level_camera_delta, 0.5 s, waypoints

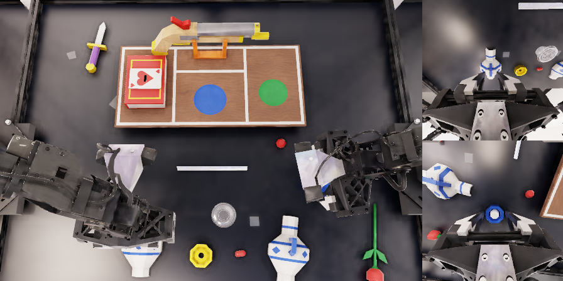R 207 674 106, -26 96 -5, -14 1 99, 60. L -138 627 -1, 1 98 -18, 100 -1 -1, 31. Camera 693, -1 96 27, 100 1 0

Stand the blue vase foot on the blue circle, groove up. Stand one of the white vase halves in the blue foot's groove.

R502501500500500500501 L499512499500502501499
